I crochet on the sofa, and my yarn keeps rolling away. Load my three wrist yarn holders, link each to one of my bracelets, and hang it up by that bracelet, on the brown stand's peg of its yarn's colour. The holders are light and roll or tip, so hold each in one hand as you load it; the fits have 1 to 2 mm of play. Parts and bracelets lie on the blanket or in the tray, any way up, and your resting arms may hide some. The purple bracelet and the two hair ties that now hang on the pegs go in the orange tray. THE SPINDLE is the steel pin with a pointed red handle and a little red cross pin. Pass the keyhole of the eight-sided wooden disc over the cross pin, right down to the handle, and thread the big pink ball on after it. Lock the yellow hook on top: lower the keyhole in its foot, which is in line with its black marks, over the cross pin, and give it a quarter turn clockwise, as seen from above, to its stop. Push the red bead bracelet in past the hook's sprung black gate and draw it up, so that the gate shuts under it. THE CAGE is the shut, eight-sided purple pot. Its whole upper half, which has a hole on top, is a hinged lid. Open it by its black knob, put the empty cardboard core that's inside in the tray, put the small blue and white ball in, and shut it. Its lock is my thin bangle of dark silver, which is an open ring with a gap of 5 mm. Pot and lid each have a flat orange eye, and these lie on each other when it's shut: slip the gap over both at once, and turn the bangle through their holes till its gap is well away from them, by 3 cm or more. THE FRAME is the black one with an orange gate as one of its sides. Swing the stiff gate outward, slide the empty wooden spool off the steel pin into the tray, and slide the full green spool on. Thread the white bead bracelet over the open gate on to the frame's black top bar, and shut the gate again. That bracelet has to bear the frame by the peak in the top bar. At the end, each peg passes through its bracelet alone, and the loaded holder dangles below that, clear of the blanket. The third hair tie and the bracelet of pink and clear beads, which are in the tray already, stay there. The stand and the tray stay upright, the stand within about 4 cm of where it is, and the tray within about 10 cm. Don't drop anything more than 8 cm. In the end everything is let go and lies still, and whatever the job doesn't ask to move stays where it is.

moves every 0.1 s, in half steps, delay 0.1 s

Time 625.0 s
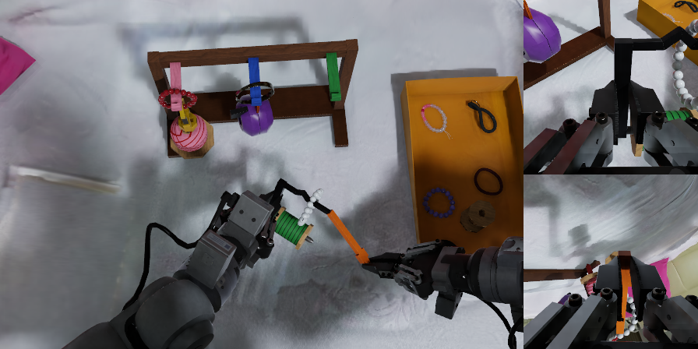C572 R540772303424561521450464422010e642660245 L509766329545554571584501446012e405725220

R447538514514512525500 L506496497
R448530520514510521500 L506496497
R456520520511508517500e477562512 L506498497
R464514517509506515500e482554502 L504498498
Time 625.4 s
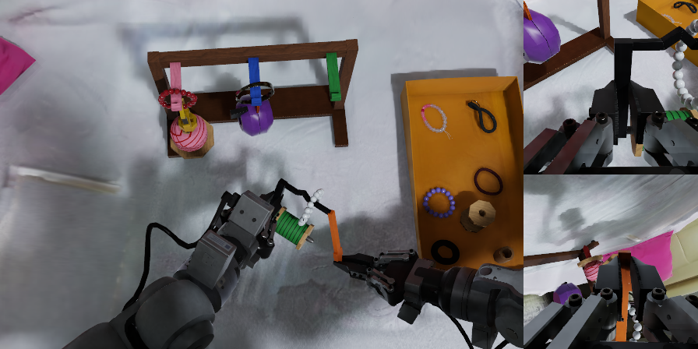C572 R530779306417545533449463422010e638672251 L509765329546553571584501446012e405725220

R479508512505504508500 L504496498
R481504510503504506500 L504498498
R481502512505504508500 L504496498
R481502512505504508500 L504496498
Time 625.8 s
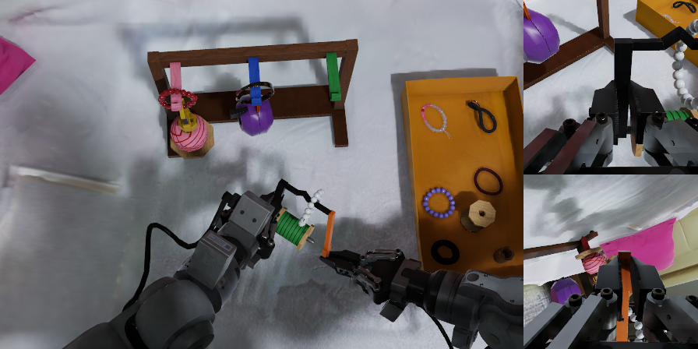C572 R526780308415539536449463422010e635678251 L510765329546554571584500446012e405725220

R483502511503502506500e495530490 L504496498
R485500511503502506500e497530484 L504496498
R487500511503504506500 L504496498
R487502511503504506500 L504498498
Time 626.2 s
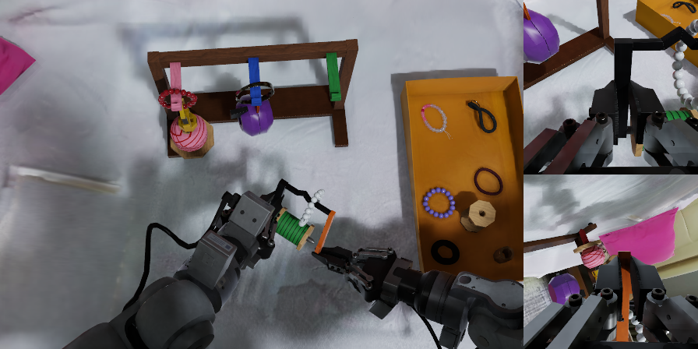C572 R522781310414533540450463422010e634684250 L510765329546553571584500446012e405726220

R487502509
R494502505e497516490
R496500504e501512488
R498500504500500502516
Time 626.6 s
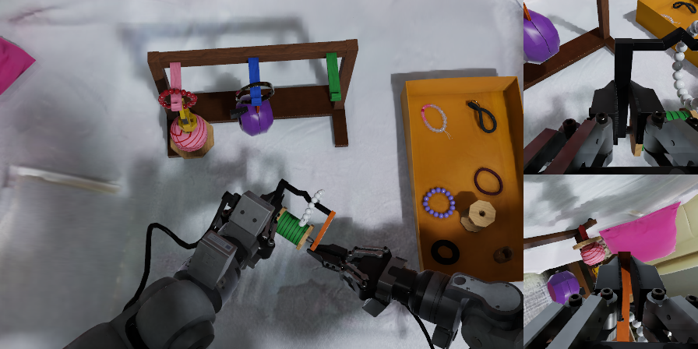C572 R520781311414530541450463422010e633687249 L510765329546553571584500446012e405726220

R498500502502500502516
R500500502502500500513
L494502503
L494502503
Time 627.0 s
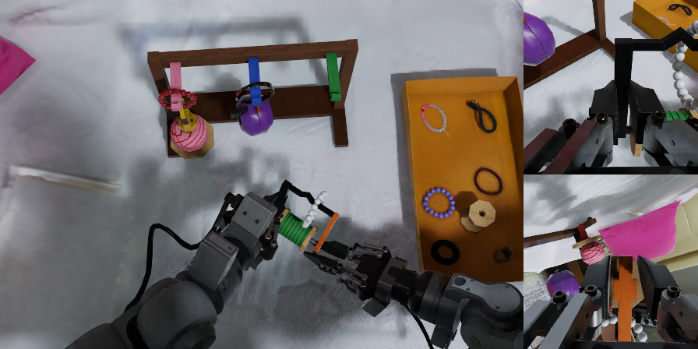C572 R520781311414530541450463422024e633688248 L511765329547553571584500445012e405726220

L494502503
L494502503
L494502503
L496502502
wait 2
R527490486
R557480473
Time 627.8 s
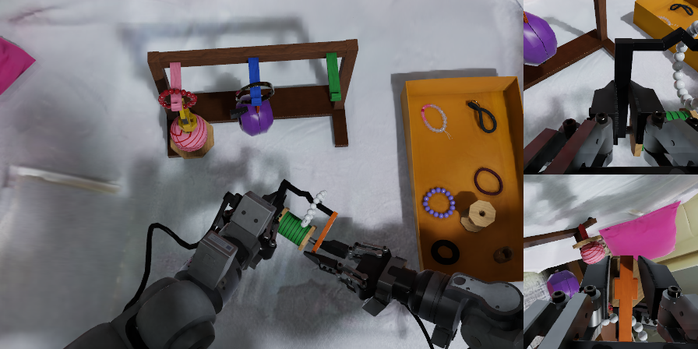C572 R521780311414530541450463422025e634687247 L510765329547553571584500445012e405726220

R571470470498500500540
R562460475498498502540e541466439
R529440509500494502540e528474458
R501428540500492502532
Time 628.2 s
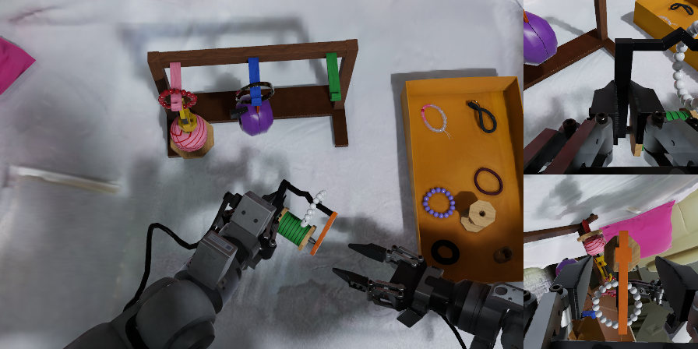C572 R534775307414531540451462422060e640680240 L510765329546553571584500445012e405726220

R481418553502490504521
R486428547502492504511
R491448533502494502500
R494460526502494502500
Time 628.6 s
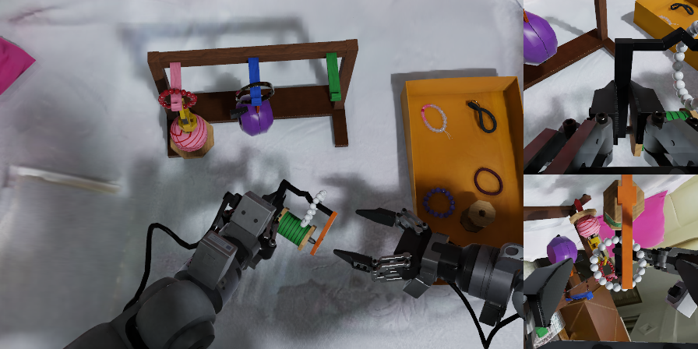C572 R532761315411529534456462419086e642676240 L510765329546553571584500445012e405726220

R497478514
R499492506
hold
hold
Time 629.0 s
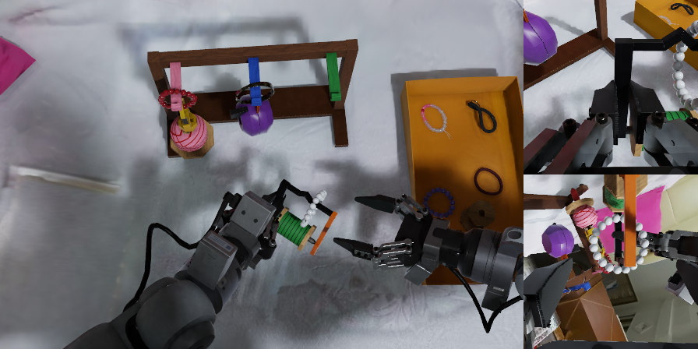C572 R531757318410528533458462418086e641676241 L510765329546553571584500445012e405726220

hold
R483508507493506507500
R469514513489512513500
R467516511491510511500
R477512510495508508500
R483508513497506506500
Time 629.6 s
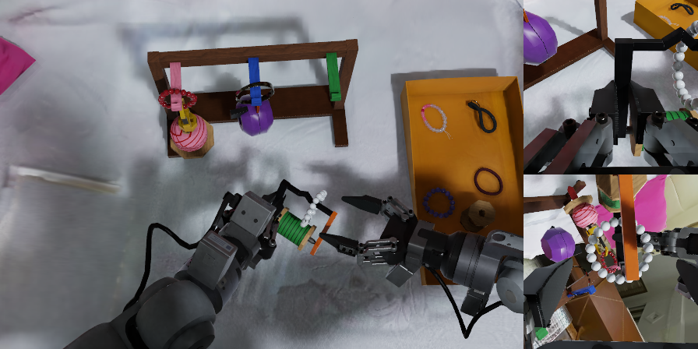C572 R526759319410524537456454423086e639679243 L510765329546553571584500445012e405726220

R483508509
R487506509498502502500
R489504509
R489504507
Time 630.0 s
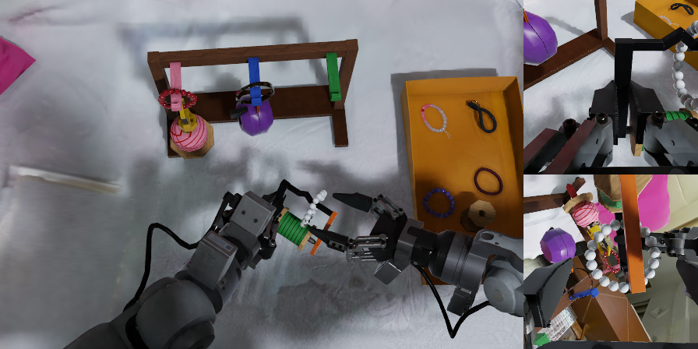C572 R523760321410522538456452424086e637682245 L510765329546553571584500445012e405726220

R487504507
R487504507
R494504505500500500460
R500502502500500500460
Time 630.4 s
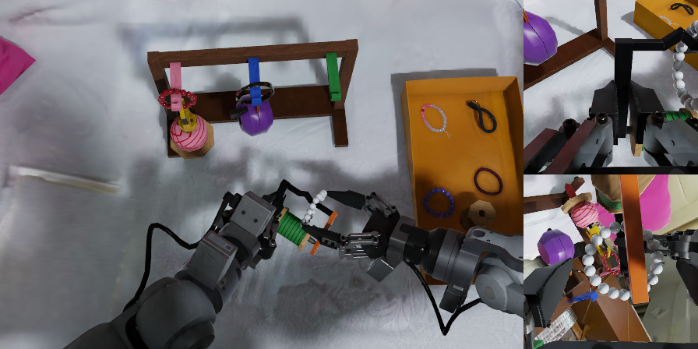C572 R520761322410522538456452424081e636683247 L510765329546553571584500445012e405726220

R502502502500500500460
R500500500500500500460
R500502500500502500460
R500500500500502500460
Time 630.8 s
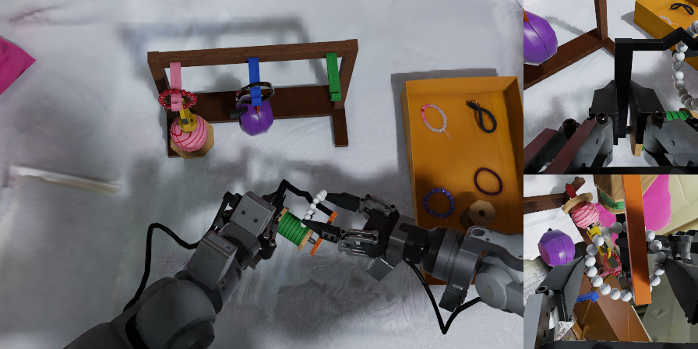C572 R520761323410522538456452424066e636683247 L510765329546553571584500445012e405726220

hold
hold
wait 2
R500482502500502502490
R500464504502506502490
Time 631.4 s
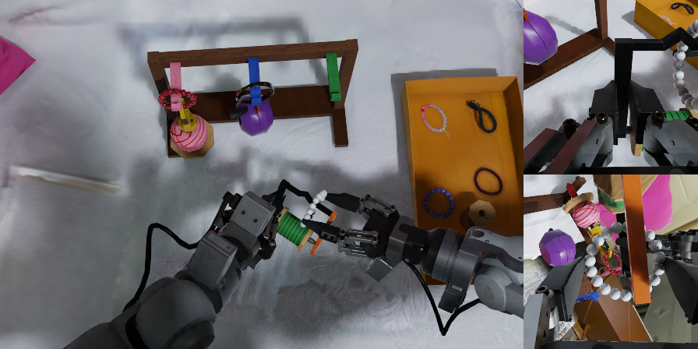C572 R520761322411522539455452425066e636683246 L510765329546553571584500445012e405726220

R493456507502508502490
R485458509502506502490
R477464512
R475468516
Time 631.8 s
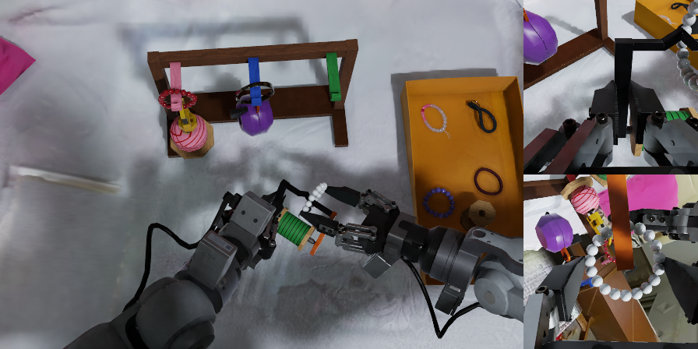C572 R519754324413521543452452427066e638681245 L510765329546553571584500445012e405726220

R483480511
R492490503
hold
hold
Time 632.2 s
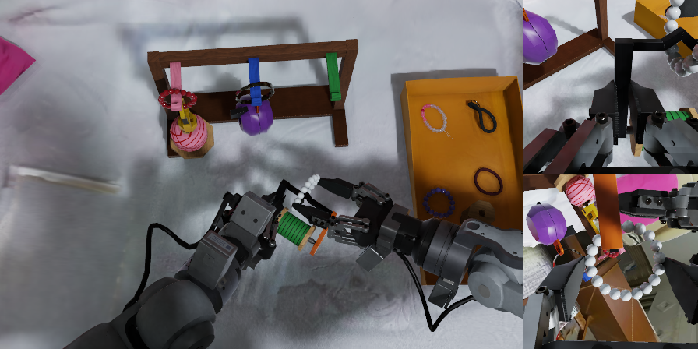C572 R516751326412521544452452427066e638680246 L510765329546553571584500445012e405726220

R500494500
R500488500
R500490500
R500486502
R498482502
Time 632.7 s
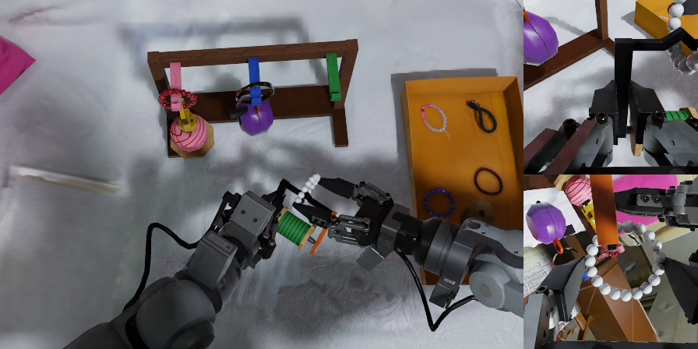C572 R517750325413521544452452427066e638680246 L510765329546553571584500445012e405726220

R500500500
R500500500500500500490 L500504500
L500504500
hold
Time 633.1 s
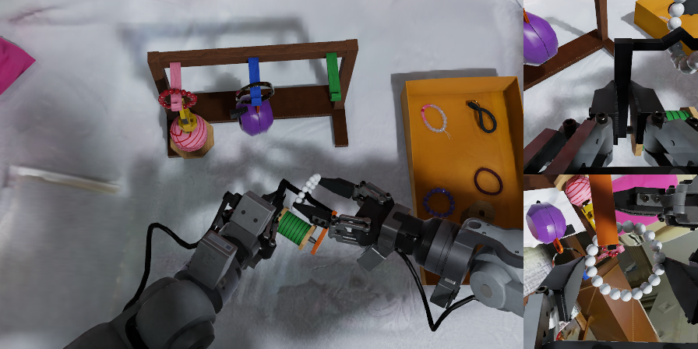C572 R517750325413522544451452427066e638679245 L510765329546553571584500445012e405726220

hold
L500502500500500500524
L498502500500500500524
L498502500500500500521
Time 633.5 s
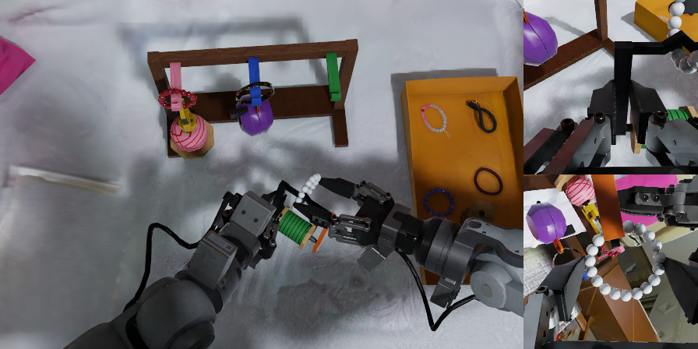C572 R517750325413522543451452427066e638679245 L510765329546553571584500445021e405726220

L500500500500500500507
hold
hold
hold
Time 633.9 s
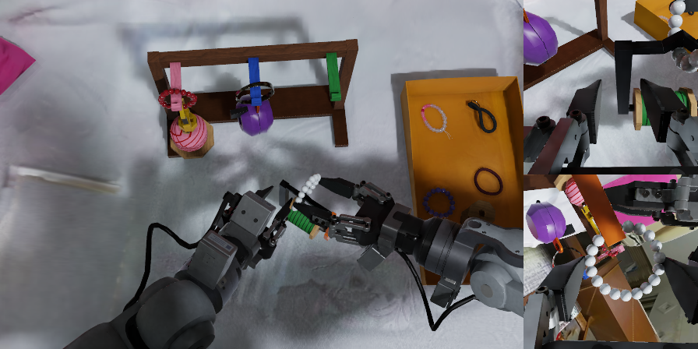C572 R517750325413522543451452427066e638679245 L510765329546553571584500445035e405726220

hold
L488488481
L475474464
L465452439
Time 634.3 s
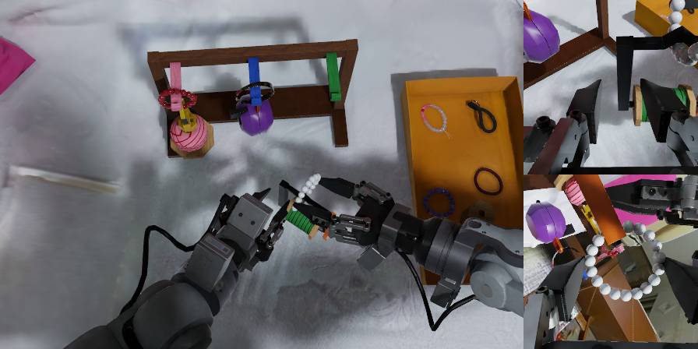C572 R517750325413522543452452427066e638679245 L508764327546553571584500446035e403724218

L458438426
L478456450e453456482
L499478484e482480504
L504494498
